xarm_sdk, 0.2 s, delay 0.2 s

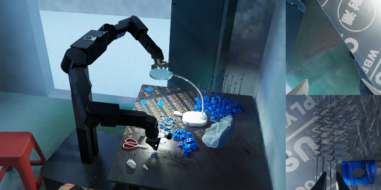R 529 -304 23, 19 1 -98, 8 -100 1, 11. L 338 385 73, 25 -11 -96, -42 -91 0, 59. Camera 880 -1461 1204, -29 77 -56, 94 35 0
right.set_servo_cartesian([528.6, -304.2, 22.5, 179.6, -10.9, 4.9])
right.set_gripper_position(93)
left.set_servo_cartesian([338.0, 385.4, 72.6, -179.8, -15.8, -25.0])
left.set_gripper_position(504)

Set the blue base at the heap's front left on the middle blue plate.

right.set_servo_cartesian([526.5, -304.2, 19.0, 179.5, -10.4, 4.9])
right.set_gripper_position(94)
left.set_servo_cartesian([337.8, 385.1, 72.6, -179.8, -15.8, -25.0])
left.set_gripper_position(511)
